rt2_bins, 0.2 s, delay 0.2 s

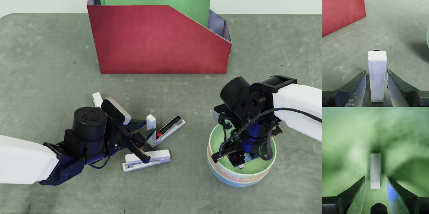R 230 -183 57, 1 0 -100, 41 -91 1, 26. L 303 35 86, 61 -67 -42, -74 -68 0, 27. Camera -111 -6 691, 62 1 -78, 2 -100 0

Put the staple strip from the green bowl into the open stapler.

0 129 128 129 128 126 128 255 128 128 128 128 128 128 181
